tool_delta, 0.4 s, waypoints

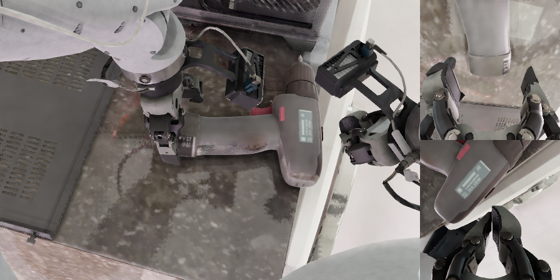R 227 676 384, -35 84 42, 76 -1 65, 0. L 6 692 399, 20 98 -2, -8 0 -100, 81. Camera 734, 6 87 48, 100 -7 0

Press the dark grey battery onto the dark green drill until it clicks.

R508504485499500500500 L501498468501500500501
